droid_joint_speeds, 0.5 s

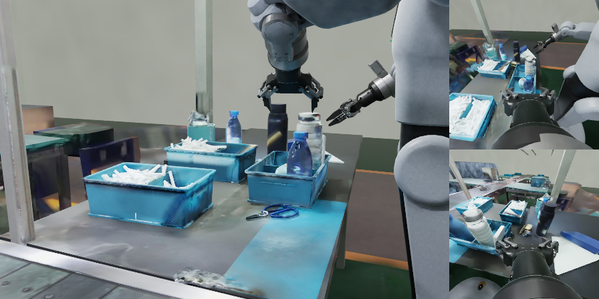R joints -122 73 72 135 20 -31 -37, 299 -349 170, 79 19 -58, 25 -97 3, 102. L joints 122 -8 -72 -131 -50 24 47, 296 122 258, 14 -75 -64, -98 -18 0, 91. Camera 52 1022 352, 41 -89 -20, -91 -41 0

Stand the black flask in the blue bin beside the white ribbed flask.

[0.00, 0.00, 0.00, 0.00, 0.00, 0.00, 0.00, 0.00, -0.02, -0.17, -0.13, 0.02, 0.09, 0.07, 0.21, 0.02]
